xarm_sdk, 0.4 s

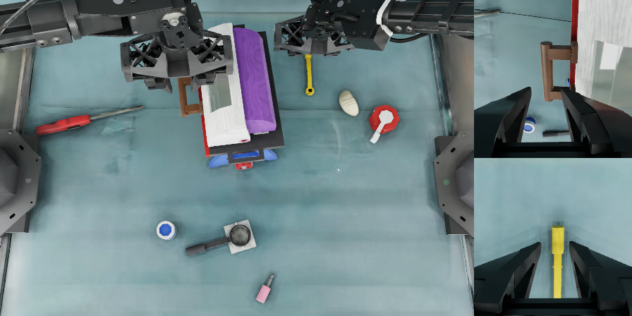R 279 -141 32, 29 1 -96, 2 -100 -1, 26. L 125 91 186, 1 6 -100, 12 -99 -6, 28. Camera -155 2 783, 26 0 -97, 1 -100 0
right.set_servo_cartesian([278.5, -141.2, 32.3, -179.7, -16.9, 1.0])
right.set_gripper_position(340)
left.set_servo_cartesian([125.1, 91.2, 185.7, -176.7, -0.8, 7.0])
left.set_gripper_position(371)

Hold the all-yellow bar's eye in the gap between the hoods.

right.set_servo_cartesian([282.6, -143.0, 16.9, -179.7, -16.7, 0.5])
right.set_gripper_position(348)
left.set_servo_cartesian([125.1, 91.2, 185.5, -176.6, -0.8, 7.0])
left.set_gripper_position(393)
